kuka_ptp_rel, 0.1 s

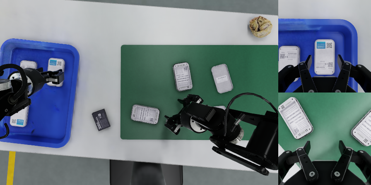R joints 52 -13 -17 72 -95 23 -10, 258 -89 30, 9 29 -95, 79 -61 -11, 74. L joints -46 33 0 -60 -102 23 -14, 377 354 48, 34 -2 -94, -6 -100 -1, 67. Camera 307 31 695, 1 1 -100, 4 -100 -1

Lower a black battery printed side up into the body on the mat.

R: PTP_REL {A1 0.65, A2 -1.94, A3 -1.32, A4 0.42, A5 5.78, A6 -0.91, A7 -2.12}
R: GRIP(74.2)
L: GRIP(66.0)
